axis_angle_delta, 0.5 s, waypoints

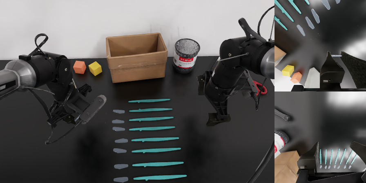R 354 -173 79, 3 5 -100, -100 -5 -3, 99. L 339 207 57, 3 -1 -100, -82 57 -3, 34. Camera 22 29 593, 61 0 -79, -1 -100 -1

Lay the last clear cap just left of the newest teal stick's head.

right gripper: 10.0
left position: 5.8 -7.1 -1.1; rotation: 0.27 -0.45 -0.85 30.4; gripper: 2.7
